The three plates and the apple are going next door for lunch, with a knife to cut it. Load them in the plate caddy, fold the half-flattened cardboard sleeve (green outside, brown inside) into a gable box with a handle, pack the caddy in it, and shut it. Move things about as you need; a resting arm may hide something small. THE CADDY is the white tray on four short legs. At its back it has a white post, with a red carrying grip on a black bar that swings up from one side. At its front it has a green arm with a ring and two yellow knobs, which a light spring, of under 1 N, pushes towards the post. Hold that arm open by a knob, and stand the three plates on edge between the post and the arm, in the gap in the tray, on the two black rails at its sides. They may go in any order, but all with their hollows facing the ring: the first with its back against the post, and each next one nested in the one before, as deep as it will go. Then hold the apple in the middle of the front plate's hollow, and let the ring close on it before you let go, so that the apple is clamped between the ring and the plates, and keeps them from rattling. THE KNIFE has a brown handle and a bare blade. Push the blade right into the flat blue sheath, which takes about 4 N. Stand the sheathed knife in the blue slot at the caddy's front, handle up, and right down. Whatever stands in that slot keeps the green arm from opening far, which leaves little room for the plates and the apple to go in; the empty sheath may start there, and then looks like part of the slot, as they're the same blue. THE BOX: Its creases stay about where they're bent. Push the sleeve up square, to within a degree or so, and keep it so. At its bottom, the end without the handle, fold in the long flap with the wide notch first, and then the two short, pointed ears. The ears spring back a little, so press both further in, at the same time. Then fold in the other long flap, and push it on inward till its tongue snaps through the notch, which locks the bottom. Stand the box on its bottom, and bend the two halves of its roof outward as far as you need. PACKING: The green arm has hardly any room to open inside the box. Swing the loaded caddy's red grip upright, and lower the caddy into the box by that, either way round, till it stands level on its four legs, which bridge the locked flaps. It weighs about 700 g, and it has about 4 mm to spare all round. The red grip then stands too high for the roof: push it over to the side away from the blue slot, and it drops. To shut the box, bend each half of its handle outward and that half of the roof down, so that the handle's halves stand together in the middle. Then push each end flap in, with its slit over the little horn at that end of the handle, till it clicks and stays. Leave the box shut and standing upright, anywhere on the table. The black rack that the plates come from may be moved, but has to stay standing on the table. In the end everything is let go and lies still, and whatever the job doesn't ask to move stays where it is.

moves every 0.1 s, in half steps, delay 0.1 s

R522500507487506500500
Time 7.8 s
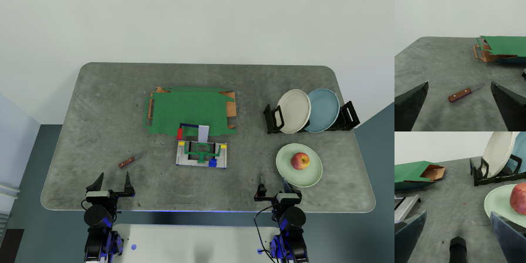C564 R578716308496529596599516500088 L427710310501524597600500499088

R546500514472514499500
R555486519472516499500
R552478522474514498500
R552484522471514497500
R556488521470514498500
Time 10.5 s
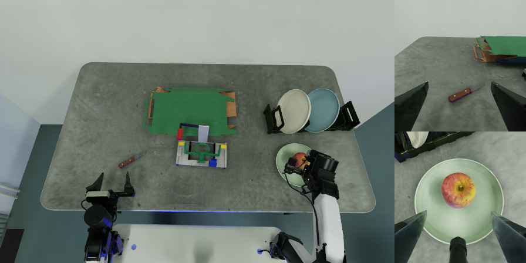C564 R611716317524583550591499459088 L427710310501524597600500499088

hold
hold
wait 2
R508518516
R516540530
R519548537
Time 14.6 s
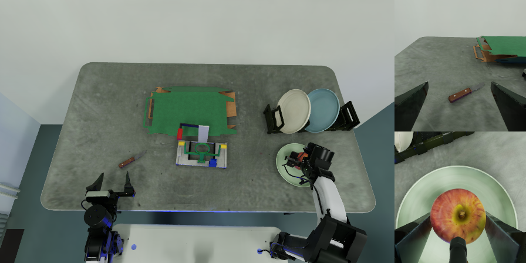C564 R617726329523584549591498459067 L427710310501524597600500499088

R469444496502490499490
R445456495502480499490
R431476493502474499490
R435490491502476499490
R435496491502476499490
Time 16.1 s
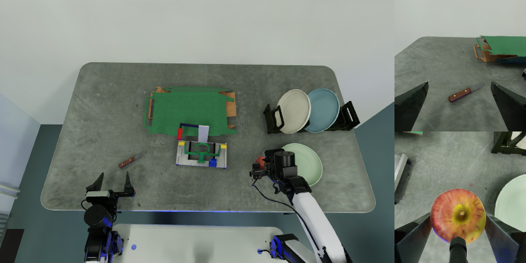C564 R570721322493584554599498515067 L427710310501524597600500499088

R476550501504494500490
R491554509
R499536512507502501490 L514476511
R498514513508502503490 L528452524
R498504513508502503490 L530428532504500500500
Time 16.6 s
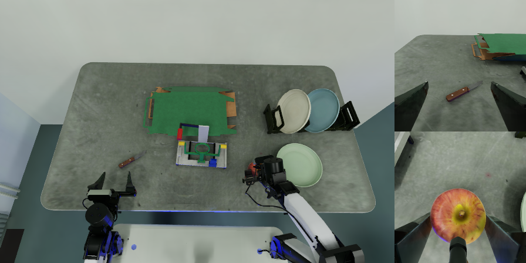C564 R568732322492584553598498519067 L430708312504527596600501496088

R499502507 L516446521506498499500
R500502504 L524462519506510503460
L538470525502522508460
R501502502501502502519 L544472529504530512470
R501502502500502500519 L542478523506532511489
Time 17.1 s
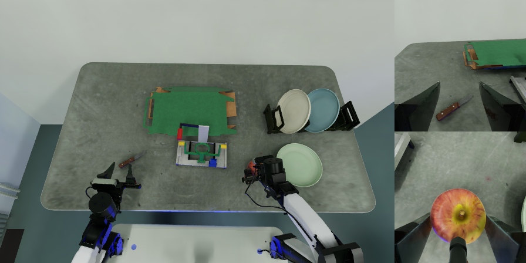C564 R567733323491583555598498519071 L437699318512526596599505486047

R500500500500502500513 L539490518505534513500
R499496503 L541492519503538514500
R502470487 L539494518505536513500
R507446469 L535492516505534513500
R507432462 L532492513506530511500
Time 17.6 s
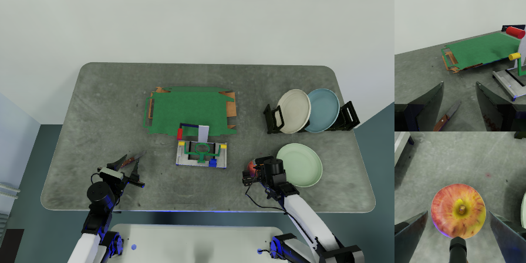C564 R568731320492584554598498519084 L444700323532528590592514463044

R521436462502502504460 L534494514505532513500
R535440464501502506460 L537498515505536513500
R530456475500500504465 L528496510504528512500
R538472491501498506484 L525496509505526509500
R556480503502500512494 L526498511503526510500
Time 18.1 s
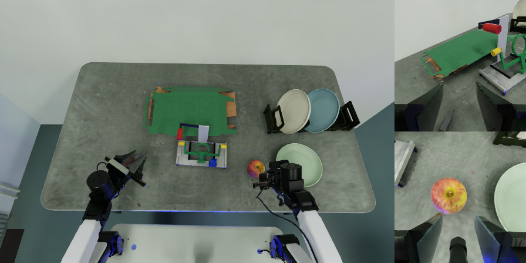C564 R575718313491583555599500516038 L451700326550532581579522443044

R565478509505500513500 L529500512503528510500
R562478511506496512500 L528500510504530512500
R563480512506496512500 L528502510502530512500
R566480513506496512500 L530502509501530511500
R566480513506496512500 L530504509501528511500
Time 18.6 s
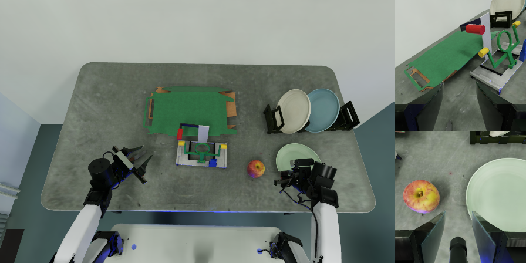C564 R592716314485582555599511512035 L457701330563536569563529428044

R565480511508498511500 L529506508501530511500
R565480511508498511500 L529506508499530512500
R567480512506498512500 L529506508499530512500
R567480512507498514500 L531508507499530512500
R565480511507498514500 L530510505498530510500
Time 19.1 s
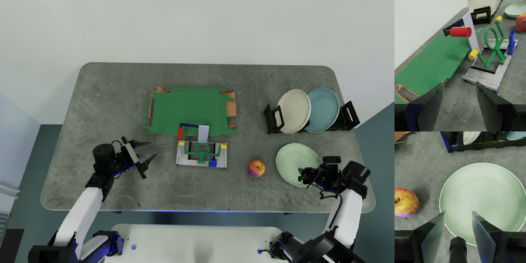C564 R610714317478579558597520510035 L464702334572542555543534416044

R565488511506498512500 L530508505498530510500
R565498511505498513500 L531508507498532510500
R559502510505498513500 L528508506498530510500
R553514511506500512500 L529510503498530510500
R551524512506500512500 L529510503498530510500
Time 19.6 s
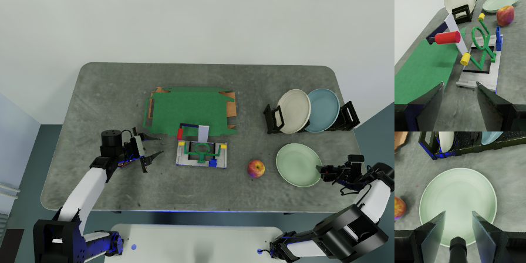C564 R627715319471575559595530509035 L470703337579549538520537409044

R550530510506500511500 L526510502498528510500
R529514508506500508500 L516508496497520506500
R523510509505500506500 L513506495497516504500
R522512511505500506500 L515506499496516502500
R520516508504500507500 L515506499496516502500
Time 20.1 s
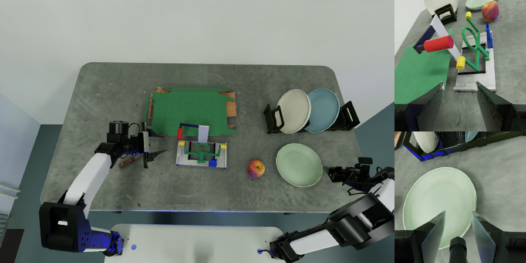C564 R637721320467573560593535508035 L474704339580555525502539408044

R519512506505500504500 L513506495496512502500
R515506508506500503500 L512504496496510502500
R511506508505500504500 L510502497496510500500
R511504508505500504500 L508504498496508500500
R510502506505500504500 L509504495496508500500
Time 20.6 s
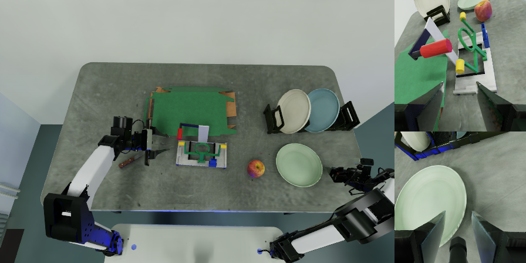C564 R641726321465572561592538508035 L477704340580557519494538408044

R510502506505500504500 L509504495496508500500
R510502506505500504500 L507504496496506500500
R503500505 L504504495496504500500
R497496504 L504504495
R497494504 L503504496
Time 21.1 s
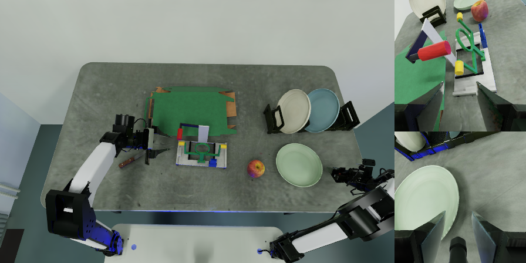C564 R643728321465571561592539508035 L478704340580558516490538408044

R497494504 L503504496
R496494505 L503504496
R496494505 L503504496
R497494504 L503504496
R497494504 L501504497
R496494505 L501504497
R497494504
R497494504
R496494505
R497494504
R497494504
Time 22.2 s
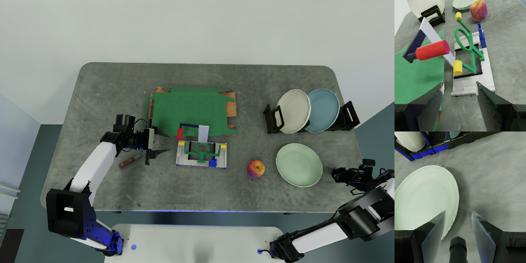C564 R643728321465571561592539508035 L478705340580559515490537408044

R496494505
R497494504
R492508515 L518508504
R486520530 L531518508502500499500
R488516524 L524516508
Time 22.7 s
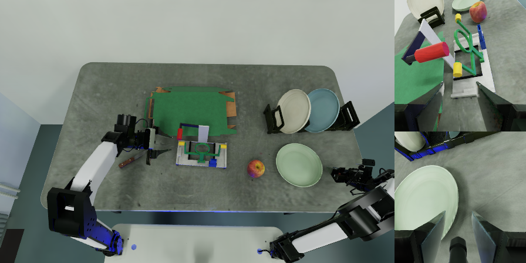C564 R643729322465571561592539508035 L480706340580558514489537408044

R489514522 L519516510
R489516522 L521516510503498501500
R490520523 L523518509
R490510516 L513510507
R493508513 L511508508
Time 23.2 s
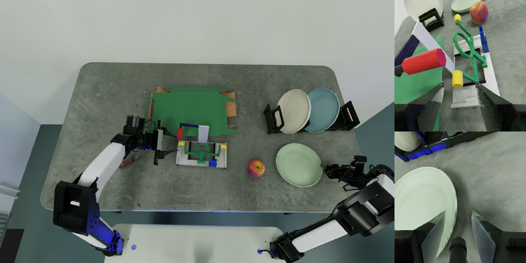C564 R641734327465570562592539508035 L486709341581557514489539408044

R493508513 L510510506
R491510514 L513512507
R491510514 L511512508
R491510514 L513512507
R491510514 L512510505
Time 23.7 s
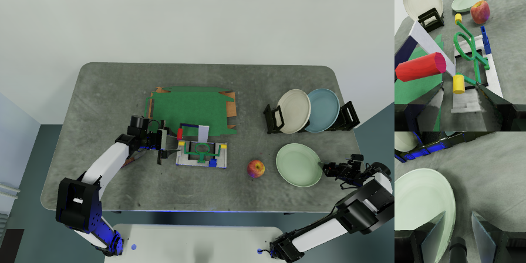C564 R640736330465570562592539508035 L489710342581557514489539408044

R493506508 L507508505
R495502503 L500506504
R496500502 L497506504
R495500503501500502465 L497504504501498502460
R496500502501500502465 L497504504503498501460
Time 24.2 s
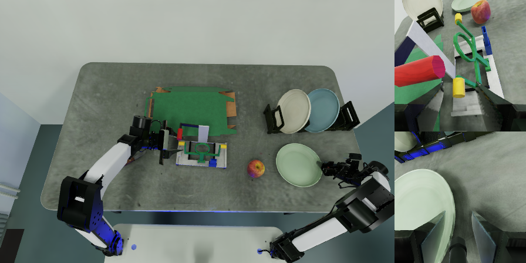C564 R640737331465570562592539508028 L490711342581557514489539408037

R496500500502500504480 L497504504501498502470
L498504501501498502485
L498504501499498503485
L498504501499498503485
R496502500 L498506501
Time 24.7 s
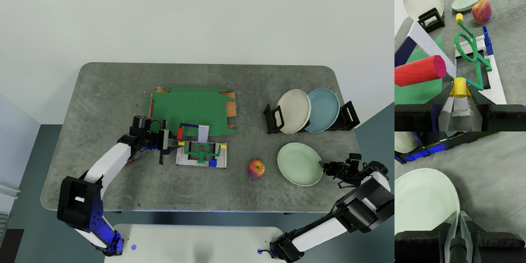C564 R639736331464569563592539509005 L490711342581556514489539409016

L498504501
L498504501
L498504501
L498504501
L498504501
L498504501
L498504501
L498504501
L498504501
L498504501
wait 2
R499462507507492487496 L498500492509498500490
R498424514517482476496 L497498486520498499490
R490404521526476468496 L498496483524500499490
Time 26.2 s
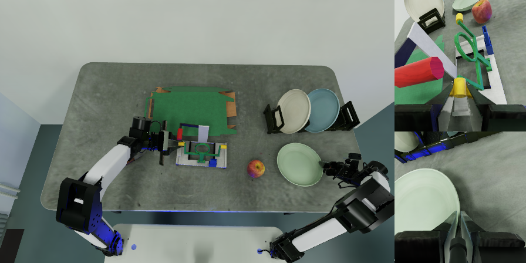C564 R638733331465570562593535513004 L490710341581555519490545411016

R488404524531476468496 L498496483524500499490
R468410526532476470496 L497496481526500498490
R452408525533474472496 L499496480526500498490
R432400526533472472496 L499498480526500498490
R423396524532474470496 L496498479526500498490
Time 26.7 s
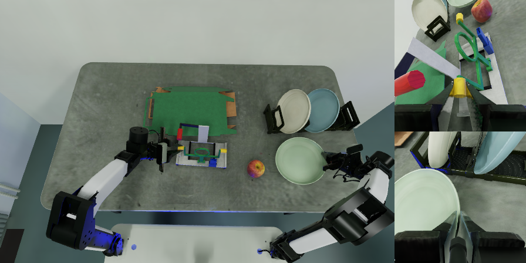C564 R632715336470566569594509533004 L490709337582550528491561421016

R413396523531476473496 L496500479526500498490
R412400521531478473496 L499500480524500499490
R410406518526480473496 L497502481524500499490
R409406516525482474496 L496502479526500498490
R406410515524482476496 L498502488517500498490
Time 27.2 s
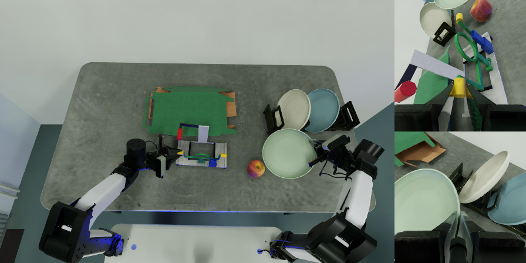C564 R608692340470558576583478550004 L489708331583540539492577437016

R405414513525482478496 L498502496506500499490
R400422511524484476496
R397426511526484475496
R395430510527484475496
R395434510527482475496
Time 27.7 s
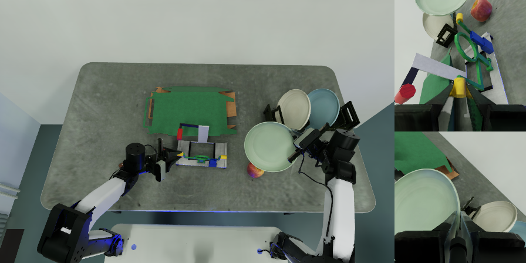C564 R584678342468553579570457557004 L489708330583539540492579439016

R393434506529482474496
R393434506531482473496
R395430505534480471496
R400430502536480470496
R411434499537480472496
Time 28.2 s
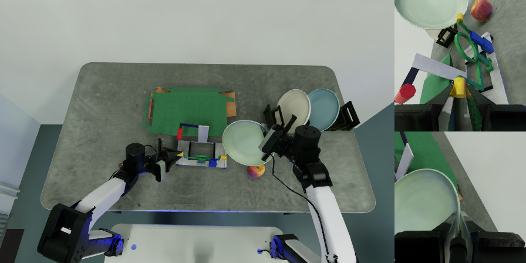C564 R556669343465548580546434559004 L489708330583539540492579439016

R420438499537480472496
R436444497535480473496
R445448495536480474496
R437460504534474482496
R423470513528466490496
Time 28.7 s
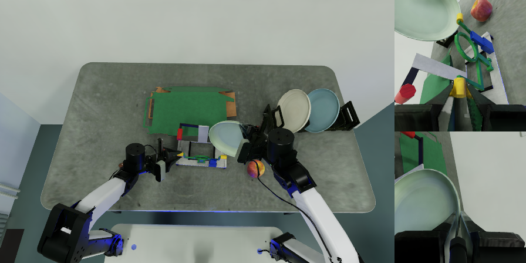C564 R537663341459540582518415550004 L489708330583539540492579439016

R410484522523460497496
R402486524522458500496
R434472516521472505496
R473460505517486507496
R496456502513496507496
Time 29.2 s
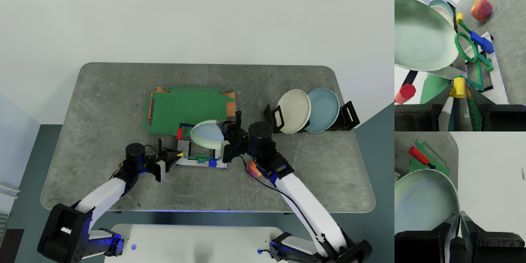C564 R520667344441536573501410545004 L489708330583539540492579439016

R498462501510498506496
R498464501510498506496
R498466501509498504496
R498466501509500504496
R500466500510500506496
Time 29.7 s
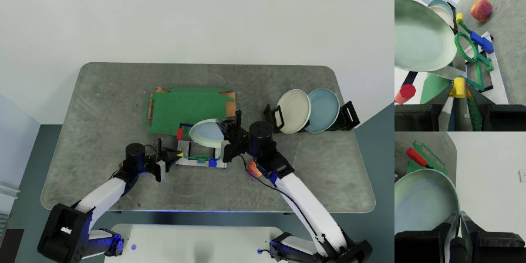C564 R519666344441534573501410543004 L489708330583539540492579440016

R500468500509500504496
R501468502510500506496
R501470502507500505496
R501468502507500505496
R500470500507500505496
R501468502510500506496
R501468502510500506496
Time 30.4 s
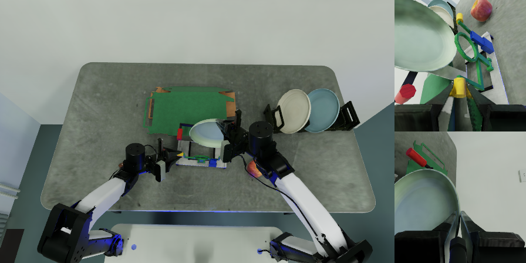C564 R519666344441535573501410543004 L489708330583539540492579440016

R491496500513500507496
R482526500514498506496
R480532501514498506496
R476522506517500507496
R468522508517502507496
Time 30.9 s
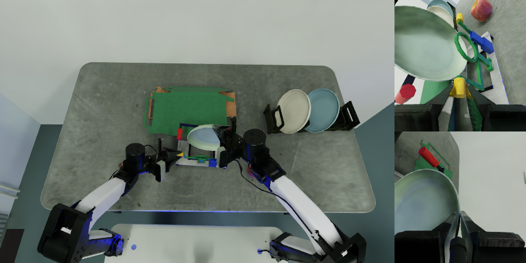C564 R516677343440532573501409540004 L489708330583539540492579440016

R465522507515500508496
R469516509513500507496
R477500512514502509496
R482492514514502509496
R493490517510502506496
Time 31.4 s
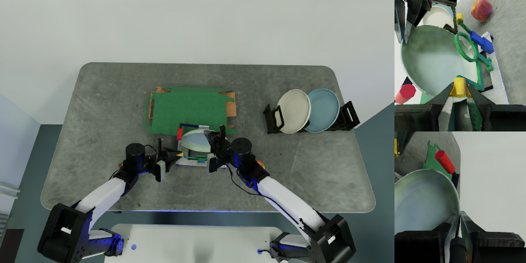C564 R509687344439528574501407536004 L489708330583539540492579440016

R499490519507502505496
R504490516505502504496
R504492512
R504492507502500504523
R503492505501500502523
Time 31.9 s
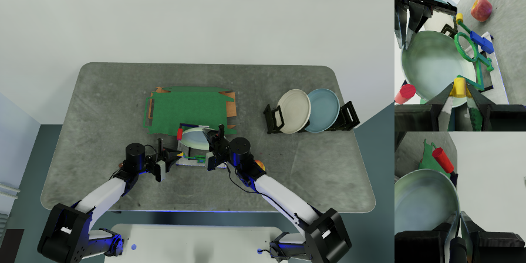C564 R509687346439526575502406534007 L489708330583539540492579440016

R502490504501502502516
R499484503
R499482503505500504500
R499480503505500504500
R497480504505500504500
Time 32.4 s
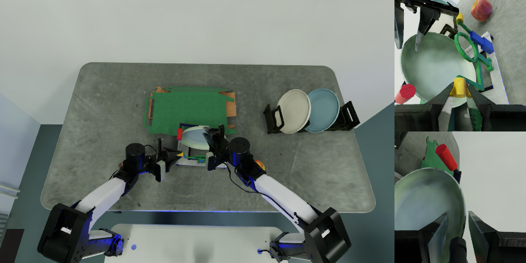C564 R509689346440528575502407536026 L489708330583539540492579440016

R497480504505500504500
R499480503505500504500
R518472482505500504500
R538464460505500504500
R540462459505500504500
R546462467505498504500
R558464472
R563458474
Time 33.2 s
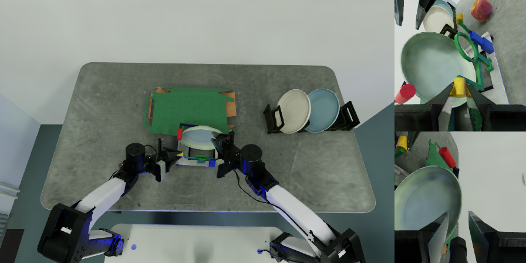C564 R518684339440527575503407535026 L489708330583539540492579440016

R567462486502506504509
R569470494498510505509
R559476501497512504505
R557482511495518507500
R564484523492524511500
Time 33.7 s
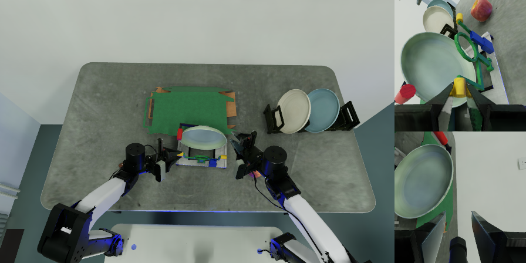C564 R534680337446528579506408537035 L489708330583539540492579440016

R546480519497520508500
R548478522497524508500
R559480530494530510500
R552478527496526509500
R552482527496526509500
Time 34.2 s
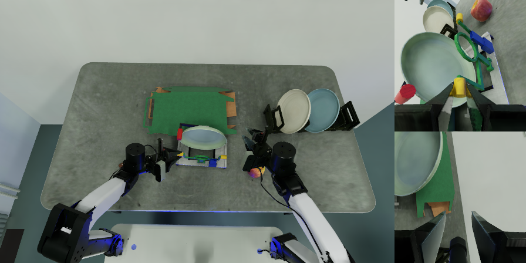C564 R547681343461533586518411543035 L489708330583539540492579440016

R559484530494530510500
R550482526496526509500
R552482527496528509500
R560482532495530512500
R551482525497526508500
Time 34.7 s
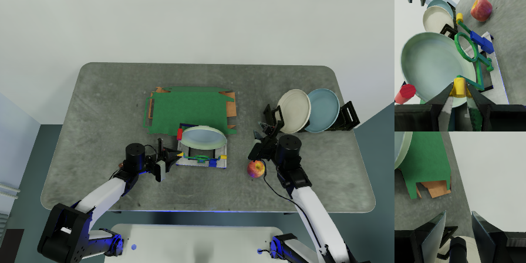C564 R561682350480540589532417545035 L489708330583539540492579440016

R554482526497526508500
R560482532498530510500
R551482528500526509500
R552482527502528508500
R560482532500532509500
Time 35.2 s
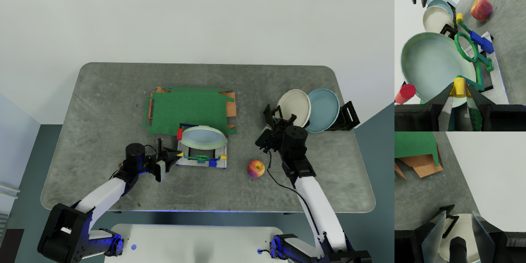C564 R573684356497545589544421542035 L489708330583539540492579440016

R553480529501528506500
R557482527504530507500
R561482531504532507500
R552482527504528507500
R555480528504530507500
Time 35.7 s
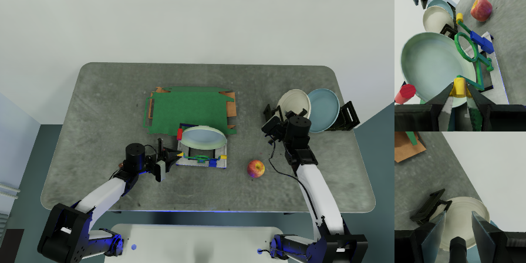C564 R588685362518549585556424532035 L489708330583539540492579440016

R562482533504534507500
R555482528505528506500
R554484526503528505500
R553480529503528505500
R552482527505528504500
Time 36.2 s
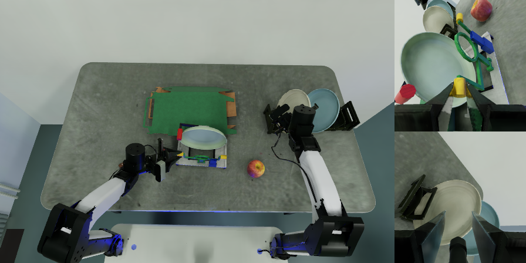C564 R599686368532552579564426523035 L489708330583539540492579440016

R534484514506518503500
R527482513506514503500
R527480517506514503500
R529482517506516503500
R525484514506514503500
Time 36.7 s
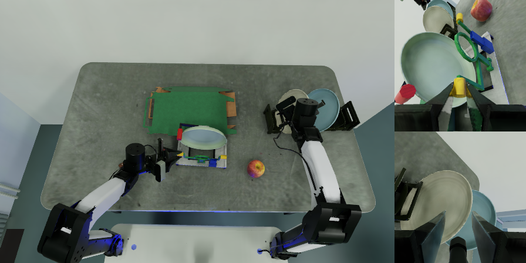C564 R607686371543554573568428514035 L489708330583539540492579440016

R522482511506512503500
R520480512505510502500
R520480512505510502500
R520482512505510502500
R516482510507508501500
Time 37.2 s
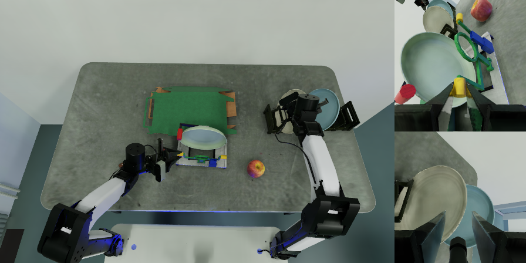C564 R611687373547555569569429510035 L489708330583539540492579440016

R511482508507506501500
R508480507507504501500
R505480506507502501500
R505480504507502501500
R503480505507502501500
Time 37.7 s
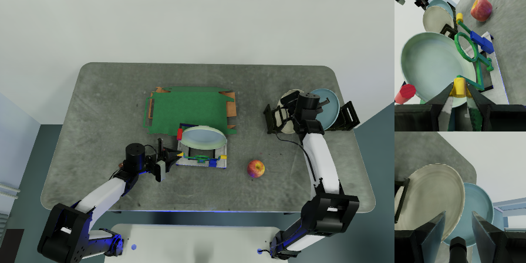C564 R612687373548556568570429509035 L489708330583539540492579440016

R505480506507502501500
R505480506507502501500
R504480507509502500500
R504480507507502501500
R504480507507502501500
R503482505507500501500
R503480505509500500500
R503480505509500500500
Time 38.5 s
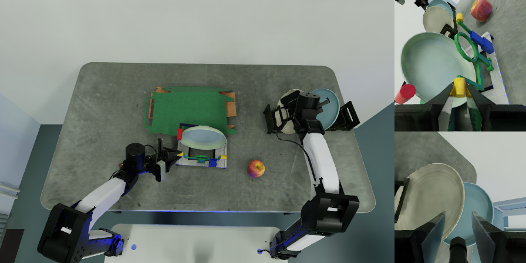C564 R612687373548556568570429509035 L489708330583539540492579440016

R503480505507500501500
R503478505507500501500
R503478505507500501500
R503478505509500500500
R502478508509500500500
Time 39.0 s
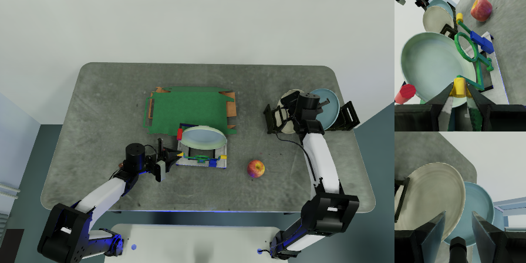C564 R613687373548556568570429509035 L489708330583539540492579440016

R501480506507500501500
R502482504507500501500
R502484504507500501500
R502484504507502501500
R502484504
R499486503
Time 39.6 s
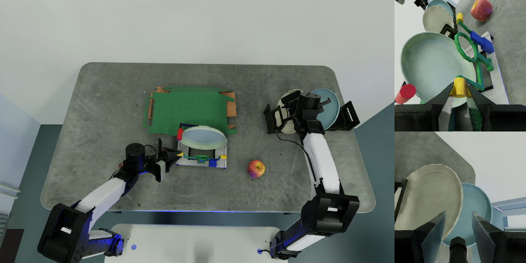C564 R613686373548555568570429508035 L489708330583539540492579440016

R499486503
R508494516
R516502530505500497500
R514500527
R512498523
R515494524505500497500
R514498527505500497500
